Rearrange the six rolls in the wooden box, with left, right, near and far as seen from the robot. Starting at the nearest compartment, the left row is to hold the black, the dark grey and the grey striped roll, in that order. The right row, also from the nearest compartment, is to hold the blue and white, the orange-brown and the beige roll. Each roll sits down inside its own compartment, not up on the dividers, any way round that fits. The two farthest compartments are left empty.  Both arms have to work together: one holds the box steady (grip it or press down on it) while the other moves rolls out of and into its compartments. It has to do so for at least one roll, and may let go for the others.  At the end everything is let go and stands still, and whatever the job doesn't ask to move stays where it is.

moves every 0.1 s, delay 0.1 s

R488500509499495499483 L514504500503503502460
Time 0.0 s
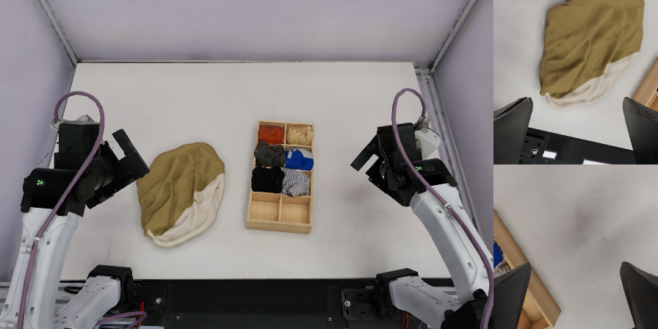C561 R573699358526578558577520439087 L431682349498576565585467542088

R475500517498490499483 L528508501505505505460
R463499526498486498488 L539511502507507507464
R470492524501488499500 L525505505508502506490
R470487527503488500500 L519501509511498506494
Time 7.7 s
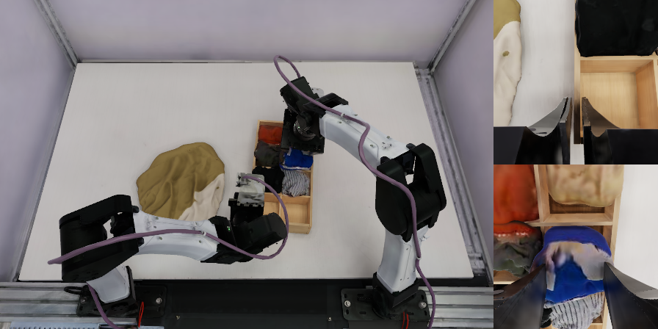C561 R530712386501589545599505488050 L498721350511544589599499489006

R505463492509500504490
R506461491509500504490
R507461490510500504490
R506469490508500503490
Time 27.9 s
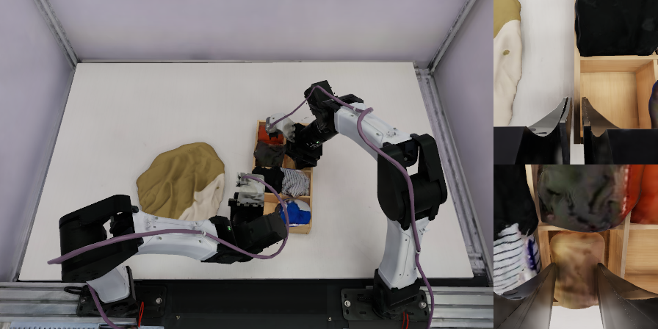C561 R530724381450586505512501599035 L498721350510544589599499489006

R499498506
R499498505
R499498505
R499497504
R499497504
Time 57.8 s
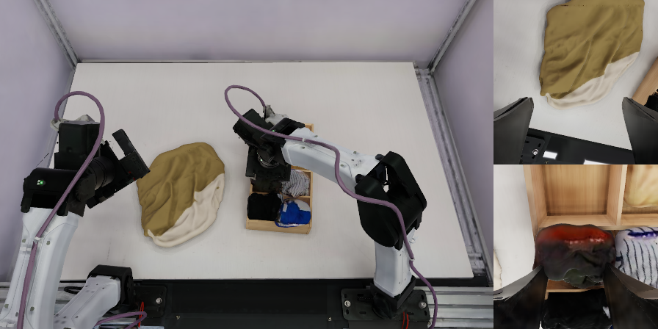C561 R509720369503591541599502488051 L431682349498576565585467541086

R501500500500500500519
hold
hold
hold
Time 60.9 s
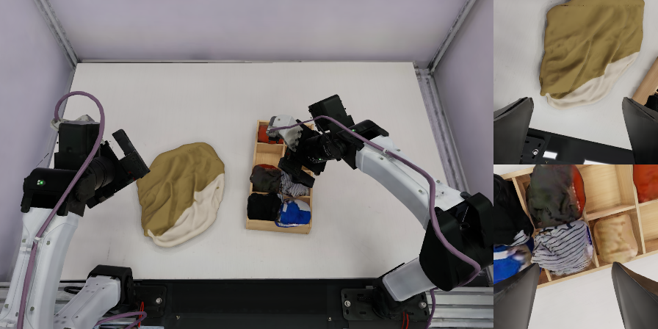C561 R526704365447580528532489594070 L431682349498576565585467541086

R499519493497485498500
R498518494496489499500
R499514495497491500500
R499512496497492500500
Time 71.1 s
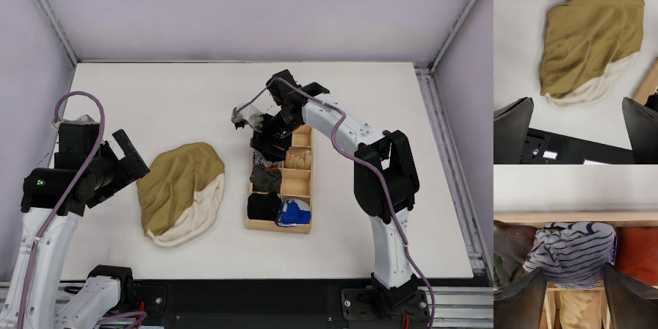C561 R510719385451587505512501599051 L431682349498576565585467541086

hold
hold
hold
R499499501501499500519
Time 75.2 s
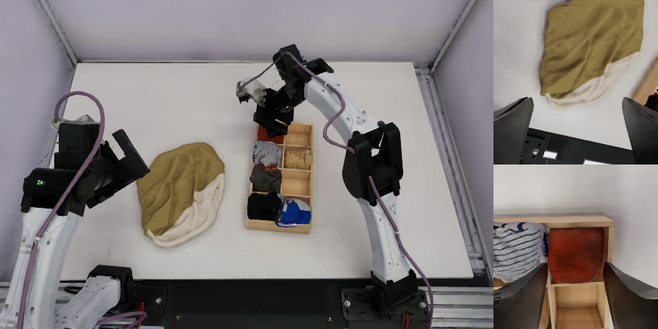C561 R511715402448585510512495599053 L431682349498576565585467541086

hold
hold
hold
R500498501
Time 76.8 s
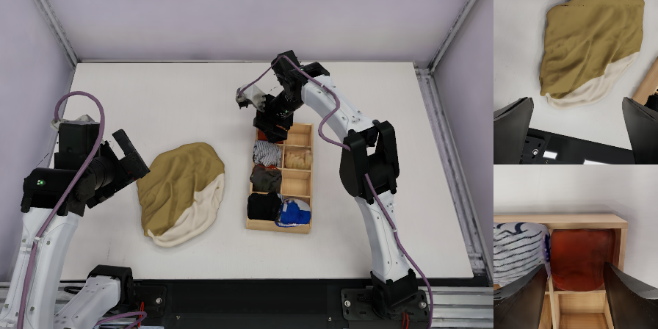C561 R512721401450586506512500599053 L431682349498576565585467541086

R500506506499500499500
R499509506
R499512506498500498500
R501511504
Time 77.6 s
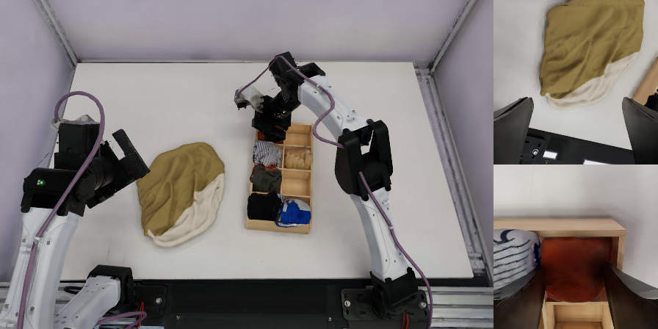C561 R511723403450587504511501599053 L431682349498576565585467541086

R502501502
R501501502
R501501501
R502500501
hold
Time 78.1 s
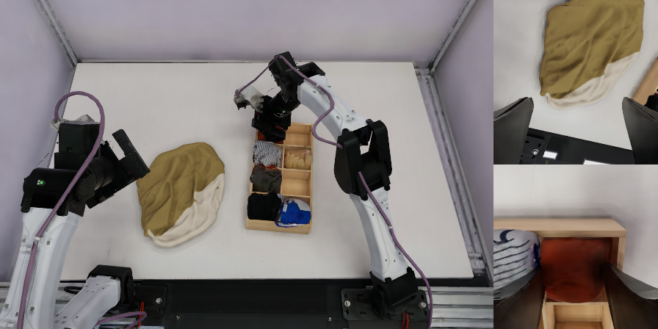C561 R511724403451587504511502599053 L431682349498576565585467541086

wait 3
R501500501501500500460
R501500501500500500460
R500500501500500500460
R500500500500500500460
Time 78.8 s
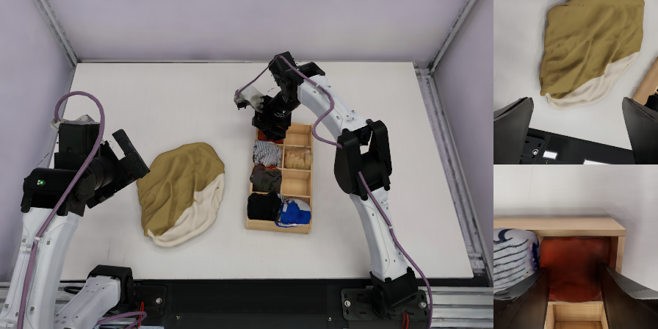C561 R511724403451587504511501599044 L431682349498576565585467541086

R500500500500500500460
R500485500503500502490
R500469500506500504490
R500455499509500505490
R500440499511500507490
R498428500514500508490
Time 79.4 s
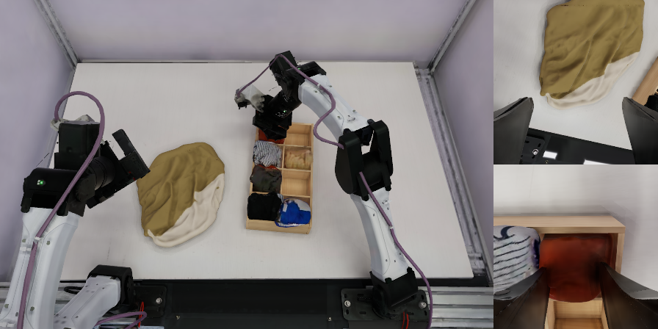C561 R512720403450587506511499599044 L431682349498576565585467541086

R498425500515500509490
R499427498514500509490
R499429495514500509490
R503444481511500508490
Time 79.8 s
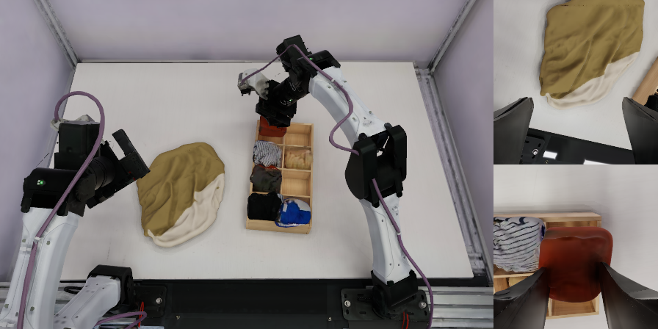C561 R512703403446582517512488599044 L431682349498576565585467541086

R508457467510499508490
R510470462508499507490
R508477464508499507490
R506482469509499508490
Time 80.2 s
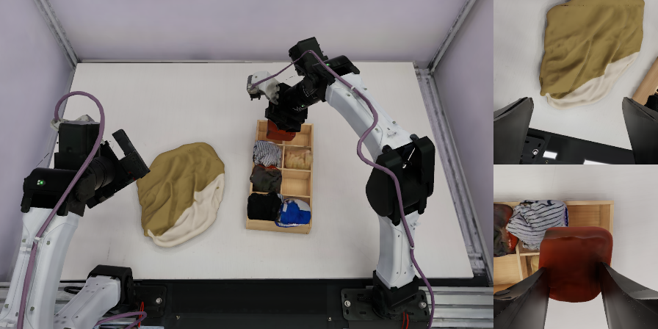C561 R517697393445581519512486598044 L431682349498576565585467541086

R507490466507499508490
R508493463506499507490
R507490464507499508490
R507489464508499508490
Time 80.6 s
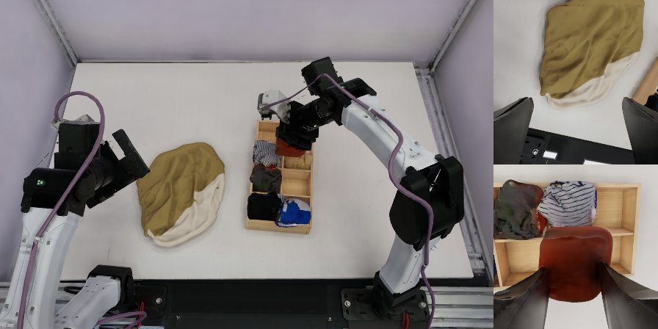C561 R523698380444581520513484598043 L431682349498576565585467541086

R507493463506499508490
R506496464505499507490
R505499467504499507490
R501499476503499506490
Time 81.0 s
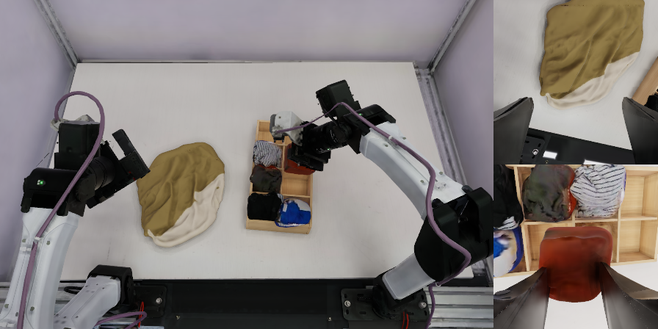C561 R529699367443579522513481597043 L431682349498576565585467541086

R496505486501499505490
R493508495499499504490
R492513497498499503490
R492514497497499502490
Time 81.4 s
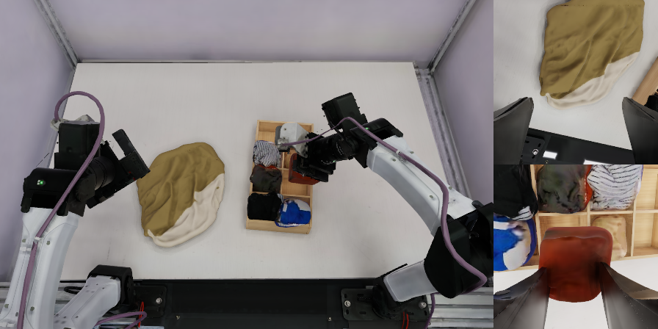C561 R530701364443579522513482597043 L431682349498576565585467541086

R492515497496499502490
R492513498497500502490
R492512497497500502490
R492511497497500502490
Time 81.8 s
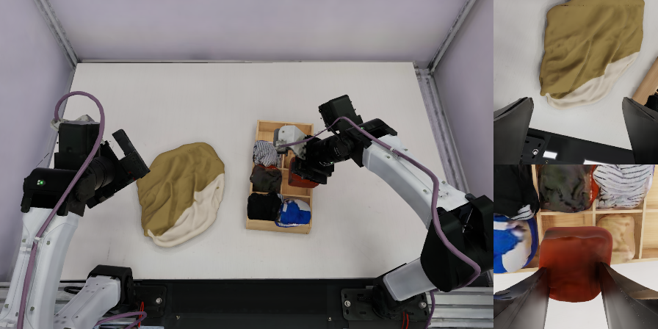C561 R530706363444581519513485598043 L431682349498576565585467541086

R492511497497500502490
R492510497
R493507496
R493504496
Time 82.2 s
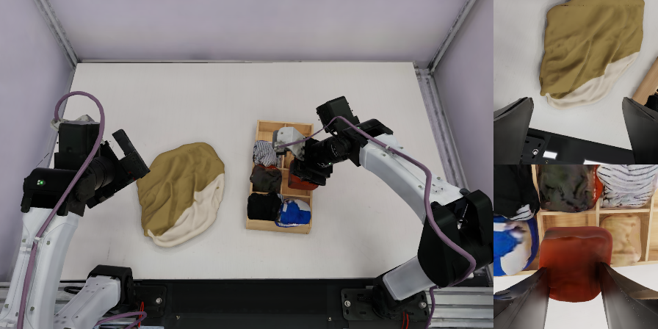C561 R530708363445582518513487598043 L431682349498576565585467541086

R492502497
R492501497
R492501497
R493501497
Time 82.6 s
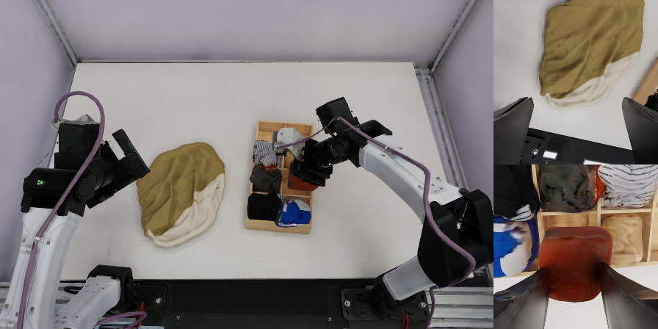C561 R530708363445582518513487598043 L431682349498576565585467541086

R494499497
R496498499
R497497499
R499498499
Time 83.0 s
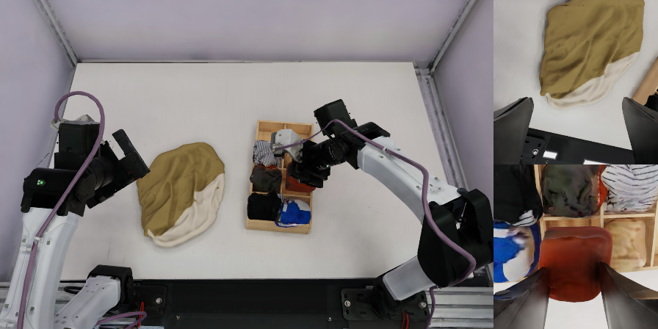C561 R528709363444581517513488598043 L431682349498576565585467541086

R500498499
hold
hold
hold
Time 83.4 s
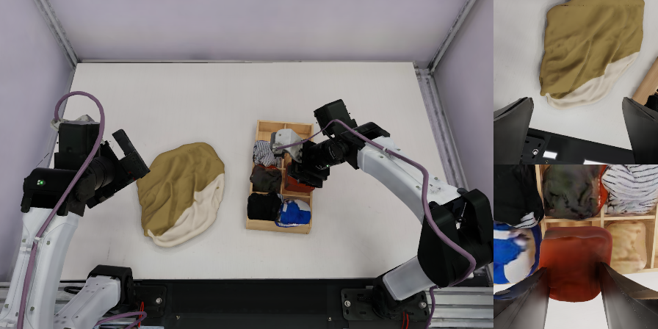C561 R528709363443580517513488598043 L431682349498576565585467541086

hold
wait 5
R500512501497499497490
R499521502494499496490
R498528502492499495490
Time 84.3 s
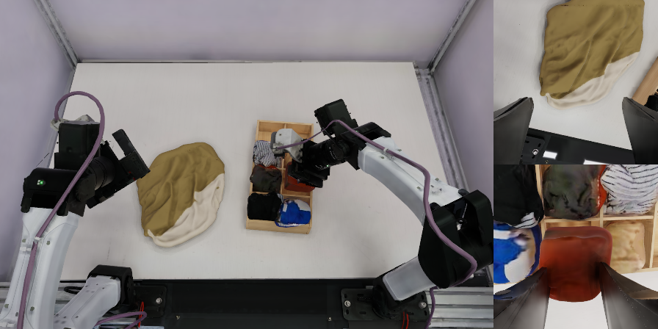C561 R528709363443581517513489598043 L431682349498576565585467541086

R498525502493500495490
R498520503495500495490
R498515505497500496490
R499516506497500496490
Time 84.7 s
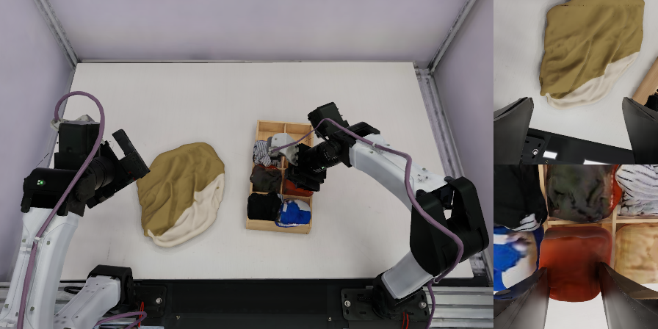C561 R527715362445583511512495599043 L431682349498576565585467541086

R499516507497500495490
R499514507497500496490
R499512507497500496490
R499512507498500496490
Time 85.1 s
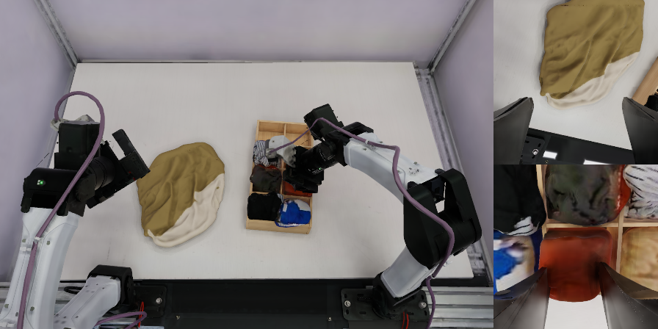C561 R527719362447584507512499599043 L431682349498576565585467541086

R499511507498500496490
R499508506499500496490
R500505507500500497490
R500503506500500497490
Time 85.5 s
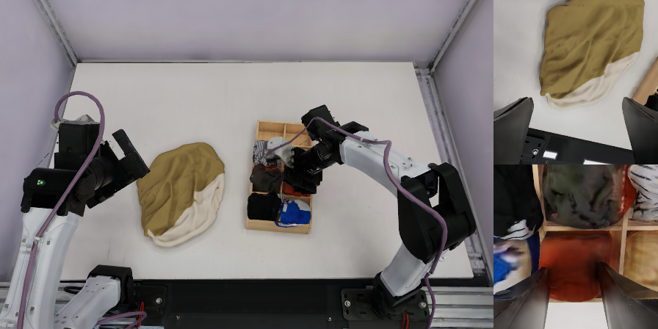C561 R527722362448585505511501599043 L431682349498576565585467541086

R500502507
R500502506
R500502506
R500502505
R501501503
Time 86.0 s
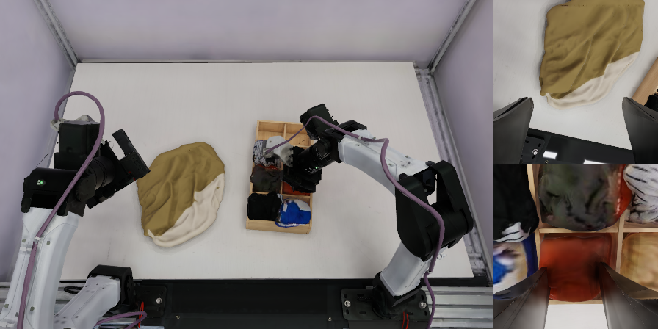C561 R527722363449586505511501599043 L431682349498576565585467541086

hold
hold
hold
hold
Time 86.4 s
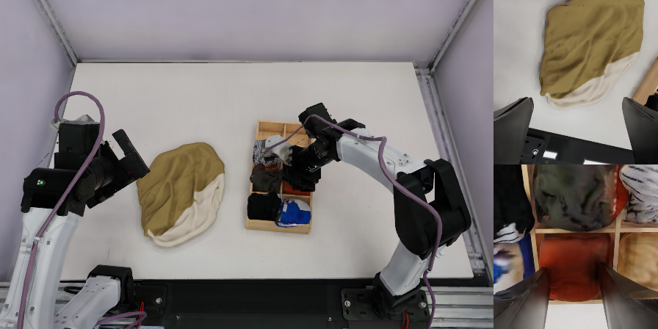C561 R527722364450587505512501599043 L431682349498576565585467541086

R500500499500500500514
R500500500500500500513
R500500500500500500512
hold
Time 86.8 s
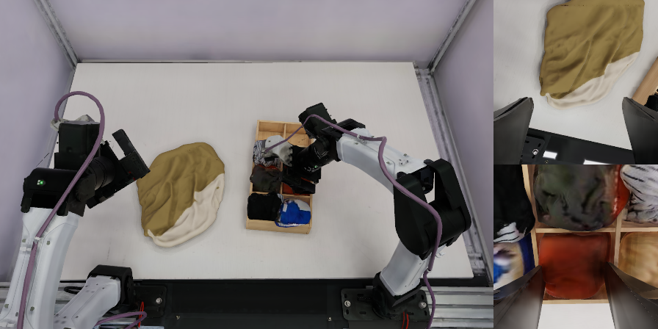C561 R527723364450587505512501599055 L431682349498576565585467541086

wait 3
R500485499504500503500
R501470499508500505500
R501456499512500508500
R502446498515501510500
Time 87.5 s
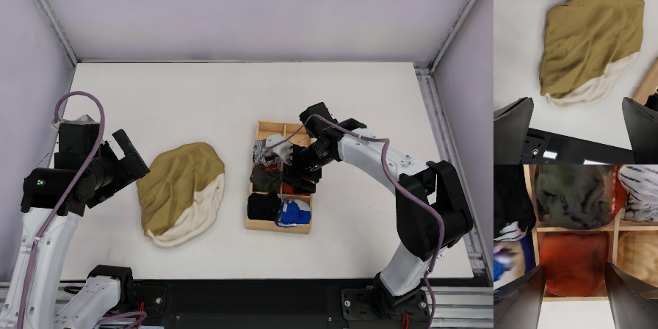C561 R527720364449586508512498599055 L431682349498576565585467541086

R513447495513504510532
R525454492510508510532
R537470488504512508523
R545483486499515506500
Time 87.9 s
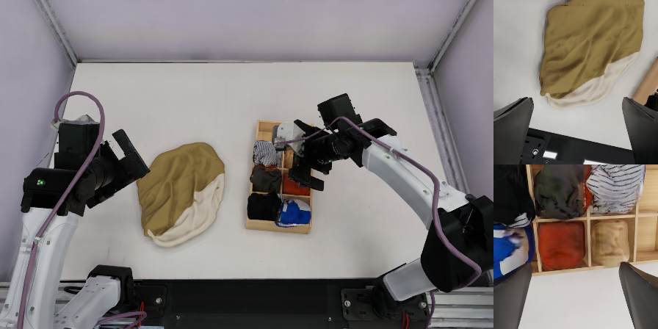C561 R530702365442578524516482597086 L431682349498576565585467541086

R541493484495514505500
R540496484494514505500
R540496483493515506500
R538496482494514506500
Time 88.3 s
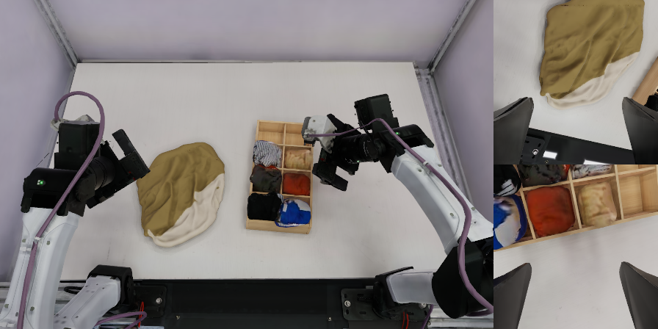C561 R544696363444576534531481593086 L431682349498576565585467541086

R538494482495514507500
R536495482495513507500
R534497483495512507500
R522500485496508506500
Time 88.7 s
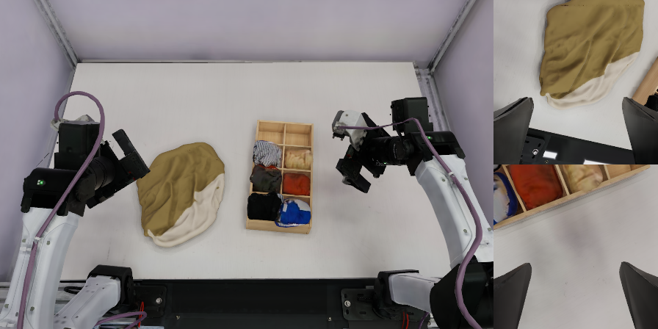C561 R557692361448575542548485587086 L431682349498576565585467541086

R516499487497506505500
R513498489498505505500
R514497490498505505500
R514496492499505505500
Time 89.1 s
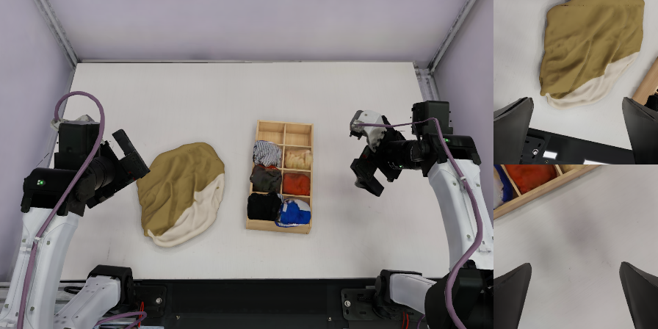C561 R564692358450575544556489582086 L431682349498576565585467541086

R510495494500503504500
R507493495501502504500
R506492496502502504500
R506491497502502504500
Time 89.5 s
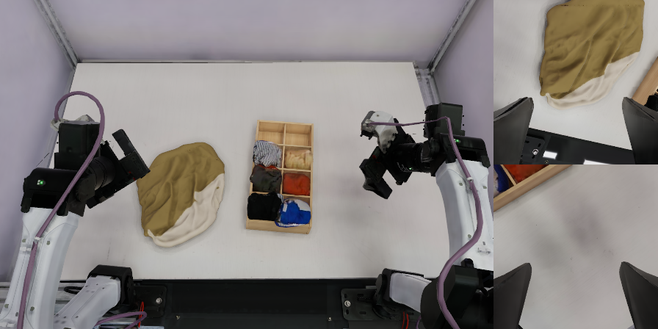C561 R568692357452575544560491580086 L431682349498576565585467541086

R506491497502502504500
R504491498503502504500
R501493499503501503500
R499494499502500503500
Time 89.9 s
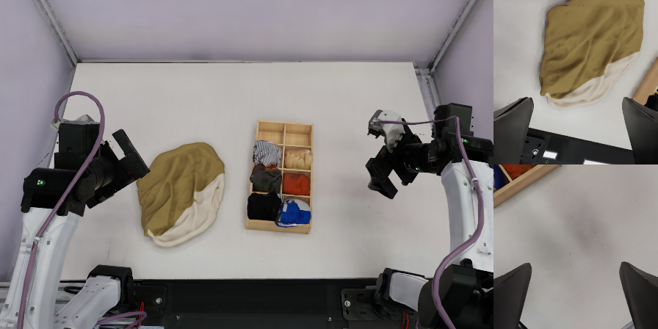C561 R571691356452575546562492578086 L431682349498576565585467541086

R498495499502500503500
R498495499502500503500
R498495500502500503500
R498496500502500503500
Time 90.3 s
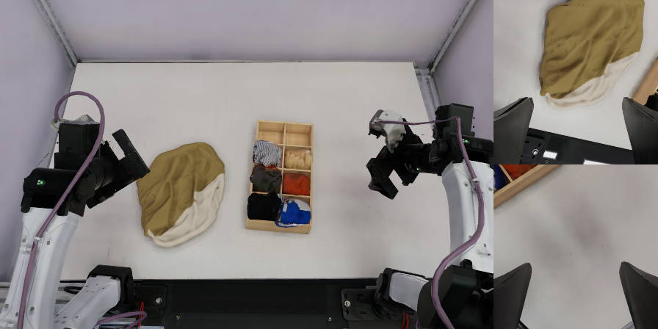C561 R571690356452574546562492578086 L431682349498576565585467541086

R499497500
R499498500
hold
hold
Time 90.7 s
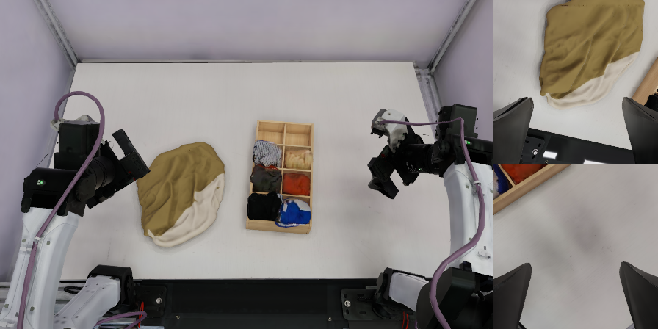C561 R570690356450573547563492578086 L431682349498576565585467541086

hold
hold
hold
hold
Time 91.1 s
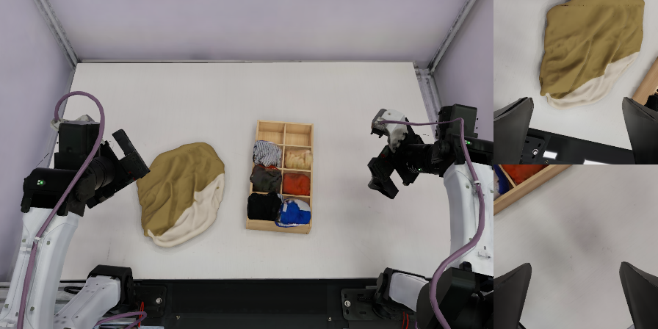C561 R570689356450572547562493578086 L431682349498576565585467541086

hold
hold
hold
hold
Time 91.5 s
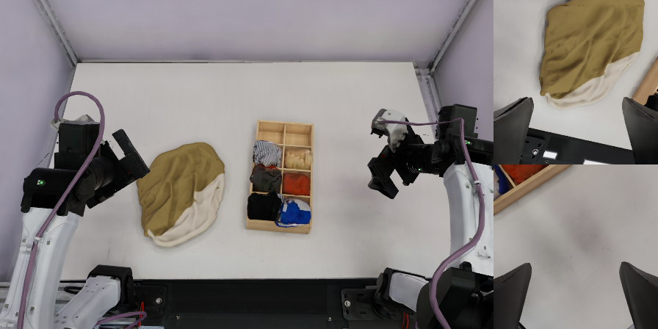C561 R570689356450572547562492578086 L431682349498576565585467541086

hold
hold
hold
hold
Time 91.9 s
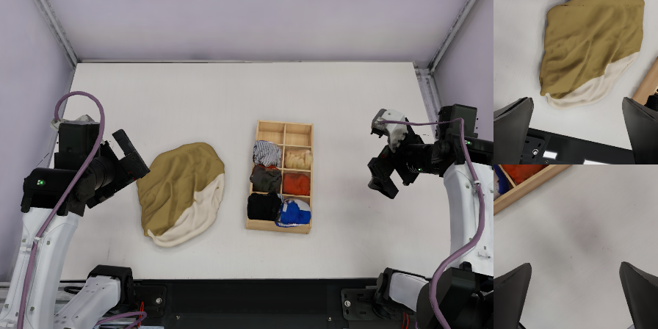C561 R570689356450572547562492578086 L431682349498576565585467541086

done
